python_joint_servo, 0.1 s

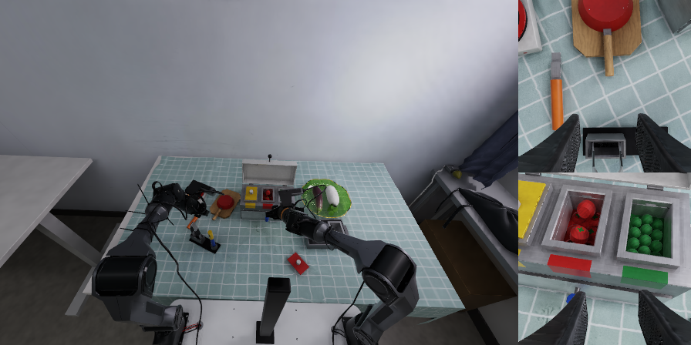R joints 42 98 -65 -49 31 70, 380 -55 157, 69 11 -71, 17 -99 1, 37. L joints 4 87 -64 -17 52 37, 355 270 163, 36 -17 -92, -42 -91 1, 40. Camera -110 38 865, 70 0 -71, 2 -100 2
right.servo_j([0.740, 1.715, -1.142, -0.859, 0.536, 1.215])
right.gripper.move(0.037)
left.servo_j([0.074, 1.511, -1.124, -0.305, 0.912, 0.638])
left.gripper.move(0.040)

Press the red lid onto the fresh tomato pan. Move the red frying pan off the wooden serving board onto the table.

right.servo_j([0.731, 1.596, -0.945, -0.922, 0.421, 1.206])
left.servo_j([0.026, 1.600, -1.173, -0.276, 0.863, 0.572])
